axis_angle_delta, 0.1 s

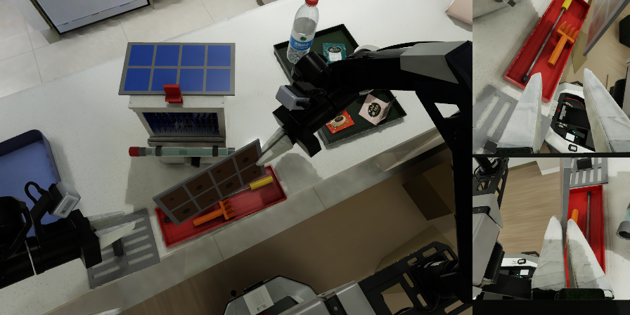R 349 -87 190, -16 94 -29, 96 8 -27, 4. L 349 197 171, 9 -87 -49, -81 -35 46, 33. Camera 174 48 717, 34 -16 -93, -42 -91 0

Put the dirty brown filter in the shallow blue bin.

right position: 0.0 0.0 0.0; gripper: 0.0
left position: -0.5 -2.0 0.1; rotation: -0.68 -0.52 -0.51 9.6; gripper: 3.4
